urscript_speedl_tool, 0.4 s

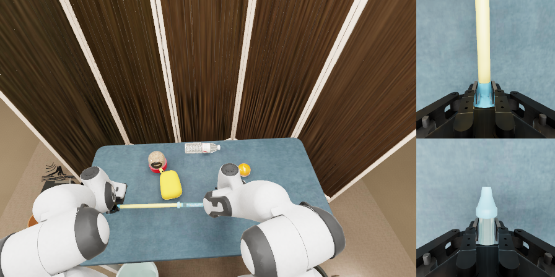R 89 1060 445, 0 100 0, 3 0 -100, 23. L -450 1059 429, 0 100 0, 2 0 -100, 20. Camera 1160, 0 77 63, 100 0 0

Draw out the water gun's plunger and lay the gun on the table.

speedl(in_tool([0.109, -0.034, -0.001, 0.00, 0.00, -0.07]), a=5) # right
rq_move(255) # right
speedl(in_tool([0.110, 0.002, 0.000, 0.00, 0.00, -0.07]), a=5) # left
rq_move(255) # left
